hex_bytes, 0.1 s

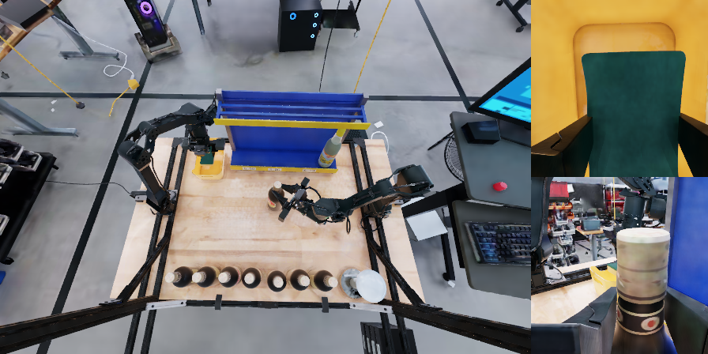R 40 728 279, -82 2 57, 57 -1 82, 28. L -271 842 490, -2 98 -19, -100 -2 0, 51. Camera 929, 0 91 41, 100 0 0

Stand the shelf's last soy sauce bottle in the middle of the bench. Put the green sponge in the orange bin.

7FE7FC7FE800800800FFF7E37F8894800800800E54
